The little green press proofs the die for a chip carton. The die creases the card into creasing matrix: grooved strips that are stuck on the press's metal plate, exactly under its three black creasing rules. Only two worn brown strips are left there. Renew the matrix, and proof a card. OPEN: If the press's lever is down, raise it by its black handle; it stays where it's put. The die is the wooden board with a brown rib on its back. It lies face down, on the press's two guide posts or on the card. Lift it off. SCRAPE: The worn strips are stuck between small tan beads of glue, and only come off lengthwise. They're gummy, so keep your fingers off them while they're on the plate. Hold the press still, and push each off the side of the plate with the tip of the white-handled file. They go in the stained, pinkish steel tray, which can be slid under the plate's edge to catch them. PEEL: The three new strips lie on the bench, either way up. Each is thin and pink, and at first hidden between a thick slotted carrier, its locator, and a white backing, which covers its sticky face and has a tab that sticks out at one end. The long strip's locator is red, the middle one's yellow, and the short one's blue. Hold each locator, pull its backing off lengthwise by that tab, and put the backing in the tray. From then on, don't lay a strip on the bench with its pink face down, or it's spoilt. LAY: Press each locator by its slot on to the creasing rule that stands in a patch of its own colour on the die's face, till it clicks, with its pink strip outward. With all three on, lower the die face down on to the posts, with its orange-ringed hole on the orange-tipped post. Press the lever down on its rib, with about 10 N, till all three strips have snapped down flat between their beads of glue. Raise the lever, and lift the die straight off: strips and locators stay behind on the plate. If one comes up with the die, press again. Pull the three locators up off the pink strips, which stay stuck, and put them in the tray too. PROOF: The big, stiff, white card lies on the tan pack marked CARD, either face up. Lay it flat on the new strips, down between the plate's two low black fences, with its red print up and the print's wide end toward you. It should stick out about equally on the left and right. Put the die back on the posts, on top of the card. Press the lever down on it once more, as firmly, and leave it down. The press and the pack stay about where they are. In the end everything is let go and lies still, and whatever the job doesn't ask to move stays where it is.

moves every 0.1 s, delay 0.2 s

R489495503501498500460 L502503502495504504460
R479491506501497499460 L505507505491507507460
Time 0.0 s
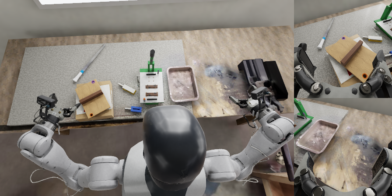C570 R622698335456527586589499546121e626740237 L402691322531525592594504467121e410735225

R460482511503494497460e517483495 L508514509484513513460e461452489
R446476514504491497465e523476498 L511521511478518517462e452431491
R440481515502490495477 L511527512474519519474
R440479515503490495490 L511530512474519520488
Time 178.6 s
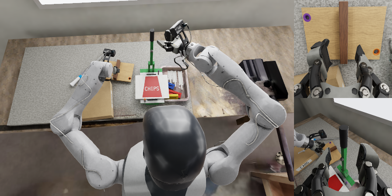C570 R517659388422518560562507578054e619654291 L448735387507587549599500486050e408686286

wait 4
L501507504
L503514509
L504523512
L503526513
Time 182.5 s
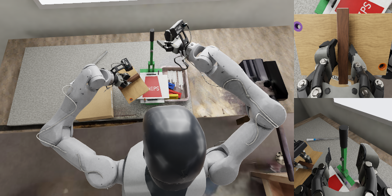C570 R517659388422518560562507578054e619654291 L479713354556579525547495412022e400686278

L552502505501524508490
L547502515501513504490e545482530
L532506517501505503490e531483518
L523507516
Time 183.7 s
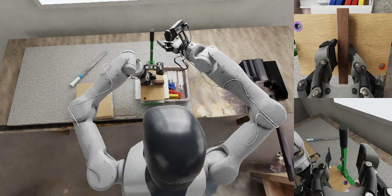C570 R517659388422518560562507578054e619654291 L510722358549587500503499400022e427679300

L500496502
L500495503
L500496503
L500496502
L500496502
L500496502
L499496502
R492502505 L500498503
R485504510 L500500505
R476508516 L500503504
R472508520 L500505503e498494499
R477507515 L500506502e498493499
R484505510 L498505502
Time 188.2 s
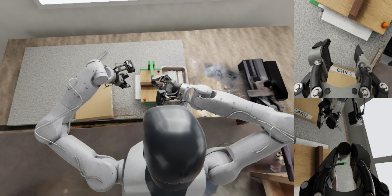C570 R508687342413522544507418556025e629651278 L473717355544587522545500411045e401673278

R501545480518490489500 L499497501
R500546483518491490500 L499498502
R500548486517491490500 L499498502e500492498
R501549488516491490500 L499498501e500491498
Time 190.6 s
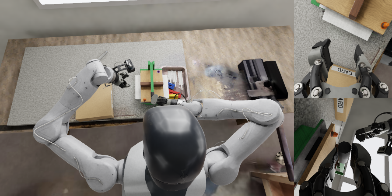C570 R508723331407523530473404490026e620655291 L472716355544587522545500411045e401671277

R503511499498501497500
R503505499496502498529
R503500499494503499529
R502496499497501501518
R500495500
R508494497
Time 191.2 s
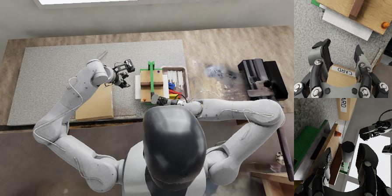C570 R508725331409527531471405496051e621654290 L472716355544587522545500411045e401671277

R516490495
R528484491
R536479489
R536477491
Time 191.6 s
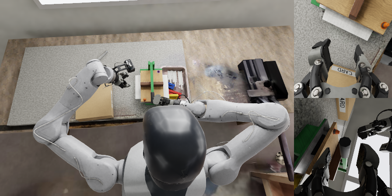C570 R513722328408527530471404496055e626654284 L472716355544587522545500411045e401671277

R533477492
R523482494
R514487497e515511474
R506494498e509509487
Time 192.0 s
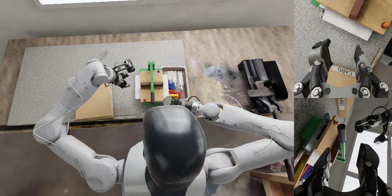C570 R527715324409527530471404497055e638655267 L472716355544587522545500411045e401671277

R501495500
hold
hold
hold
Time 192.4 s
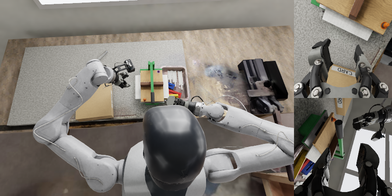C570 R529713324409526531471404496055e641657261 L472716355544587522545500411045e401671277

hold
hold
hold
hold
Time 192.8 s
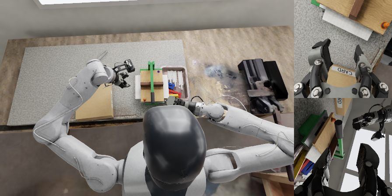C570 R529713324408526531472404496055e641657261 L472716355544587522545500411045e401671277

hold
hold
hold
hold
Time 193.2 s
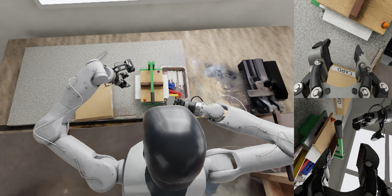C570 R529713324408526531472404496055e641657261 L472716355544587522545500411045e401671277

hold
hold
hold
hold
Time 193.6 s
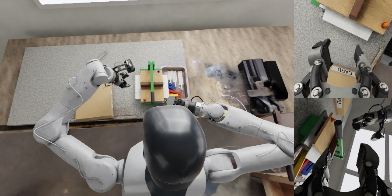C570 R529713324408526531472404496055e641657261 L472716355544587522545500411045e401671277

done
